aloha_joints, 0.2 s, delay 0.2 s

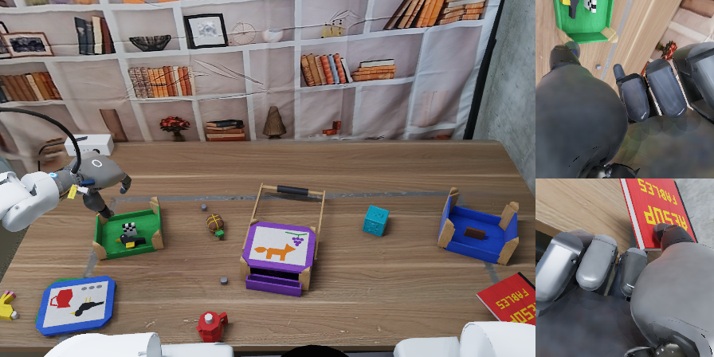R joints -121 -25 12 -137 95 29 -41, 262 -488 87, 97 -24 2, -1 4 100, 9, tips -54 -155 228, -54 -171 227, -28 -136 138, -7 -141 132, 7 -152 120. L joints 62 66 -14 -101 45 -36 -20, 546 383 228, 29 21 -93, 93 -28 23, 51, tips -70 137 222, -70 199 222, -32 148 126, -15 158 120, 5 162 111. Camera -182 47 963, 73 -2 -68, -4 -100 -1
[1.084, 1.154, -0.242, -1.771, 0.793, -0.634, -0.340, 0.53, -0.070, 0.137, 0.222, -0.070, 0.199, 0.222, -0.032, 0.148, 0.126, -0.015, 0.158, 0.120, 0.005, 0.162, 0.111, -2.111, -0.432, 0.211, -2.384, 1.656, 0.501, -0.718, 0.09, -0.054, -0.155, 0.228, -0.054, -0.171, 0.227, -0.028, -0.136, 0.138, -0.007, -0.141, 0.132, 0.007, -0.152, 0.120]

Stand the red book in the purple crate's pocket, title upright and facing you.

[1.084, 1.154, -0.242, -1.771, 0.793, -0.634, -0.340, 0.55, -0.070, 0.137, 0.222, -0.070, 0.199, 0.222, -0.032, 0.148, 0.125, -0.015, 0.158, 0.120, 0.005, 0.162, 0.111, -2.153, -0.502, 0.108, -2.369, 1.371, 0.505, -0.668, 0.00, -0.054, -0.155, 0.228, -0.054, -0.171, 0.227, -0.028, -0.136, 0.138, -0.007, -0.141, 0.132, 0.007, -0.152, 0.120]
